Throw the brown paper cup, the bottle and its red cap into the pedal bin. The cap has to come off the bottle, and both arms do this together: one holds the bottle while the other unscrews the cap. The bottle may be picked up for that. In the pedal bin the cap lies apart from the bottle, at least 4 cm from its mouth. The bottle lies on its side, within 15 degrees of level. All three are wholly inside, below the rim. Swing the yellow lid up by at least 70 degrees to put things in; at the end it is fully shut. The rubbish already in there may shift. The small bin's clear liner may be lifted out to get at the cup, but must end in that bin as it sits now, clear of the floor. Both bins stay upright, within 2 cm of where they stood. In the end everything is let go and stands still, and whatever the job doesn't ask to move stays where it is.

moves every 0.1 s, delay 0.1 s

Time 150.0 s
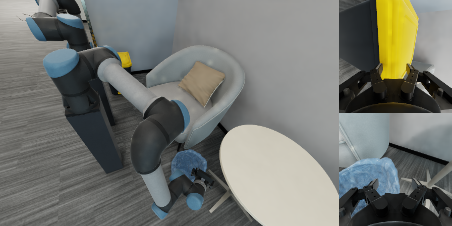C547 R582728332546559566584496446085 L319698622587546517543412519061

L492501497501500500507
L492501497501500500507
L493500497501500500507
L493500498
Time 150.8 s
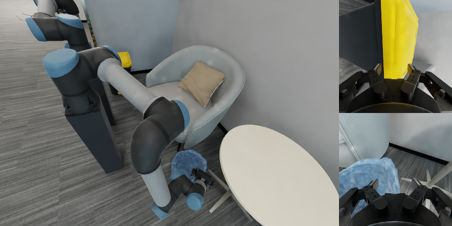C547 R582728332546559566584496446085 L316698620587546518543411518068

L496499499500500501517
L496498500500500501517
L496497500
L496496500
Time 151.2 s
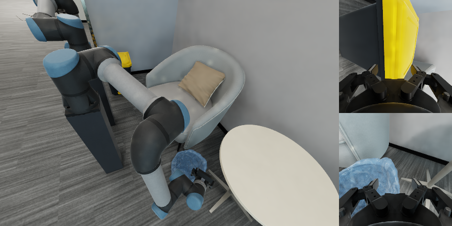C547 R582728332546559566584496446085 L315699620587546518543412518085

L495496500
L495495501
L495495501
L495495501
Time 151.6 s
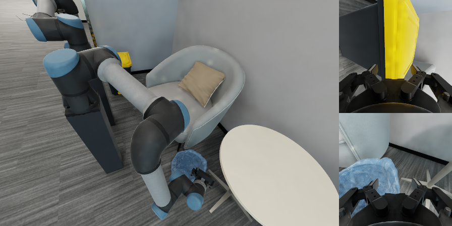C547 R582728332546559566584496446085 L314698619587546518543412519085

L495495502502501500500
L496495502
L496495502
L497496503
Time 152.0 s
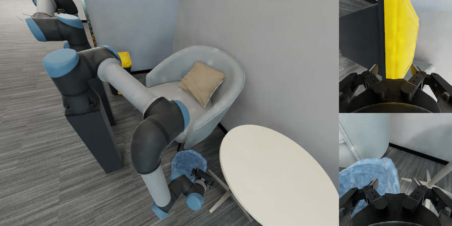C547 R582728332546559566584496446085 L313698619587546518543412518085

L498496503
L498496503
L498496503
L499497502
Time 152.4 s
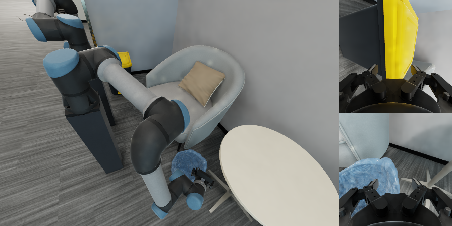C547 R582728332546559566584496446085 L313698619587546518543411517085

L499498501
hold
hold
hold
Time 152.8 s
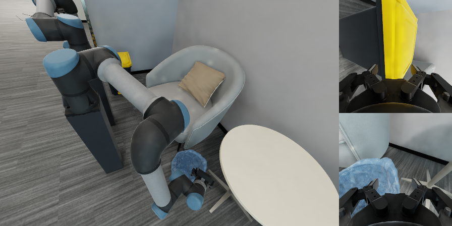C547 R582728332546559566584496446085 L313697620587546518543411517085

hold
hold
hold
hold
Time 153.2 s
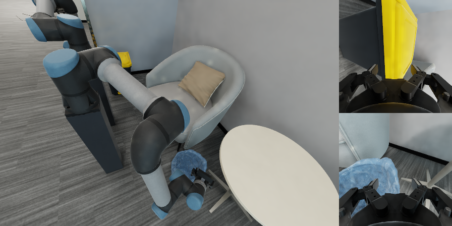C547 R582728332546559566584496446085 L313697620587546518543411517085

hold
hold
hold
hold
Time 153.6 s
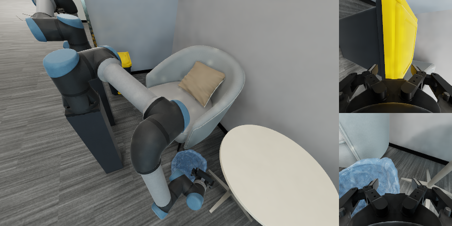C547 R582728332546559566584496446085 L313697620587546518544411517085

hold
hold
hold
hold
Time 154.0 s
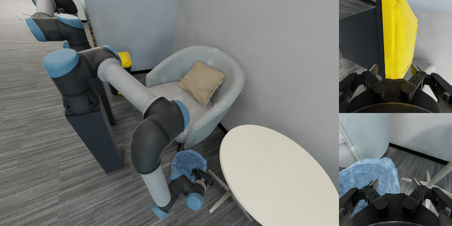C547 R582728332546559566584496446085 L313697620587546518543411517085

done
